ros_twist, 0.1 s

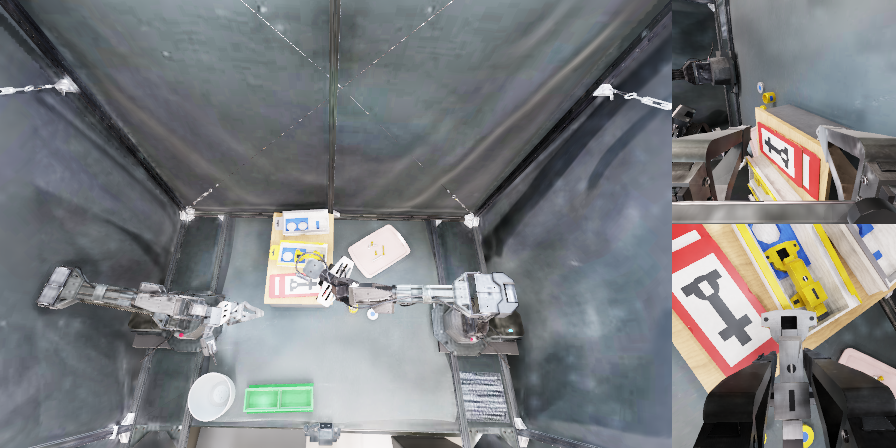R 125 13 190, 49 36 -79, 81 -52 27, 18. L -6 222 179, 0 -81 -58, 0 58 -81, 62. Camera -164 1 1135, 44 -2 -90, 1 -100 3

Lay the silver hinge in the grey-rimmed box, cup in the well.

right_twist: {linear: {x: 0.137, y: 0.042, z: 0.044}, angular: {x: -0.11, y: 0.21, z: 0.16}}
right_gripper: {position: 0.000}
left_twist: {linear: {x: 0.000, y: 0.000, z: 0.000}, angular: {x: 0.00, y: 0.00, z: 0.00}}
left_gripper: {position: 0.062}
